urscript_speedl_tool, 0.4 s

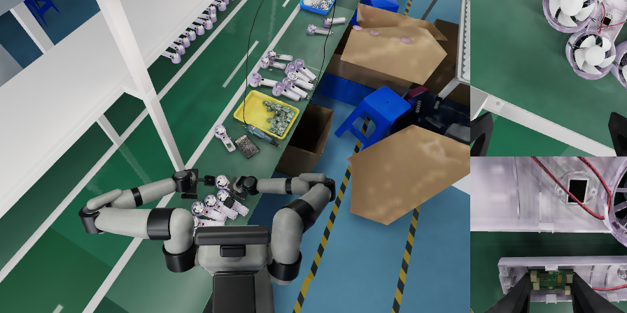R 21 1214 472, 6 99 10, -83 -1 55, 31. L -201 1092 442, -1 100 3, 3 3 -100, 89. Camera 1245, 0 87 49, 100 0 0

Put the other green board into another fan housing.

speedl(in_tool([0.000, 0.000, 0.000, 0.00, 0.00, -0.01]), a=5) # right
rq_move(134) # right
speedl(in_tool([0.000, 0.000, 0.000, 0.00, 0.00, 0.00]), a=5) # left
rq_move(2) # left
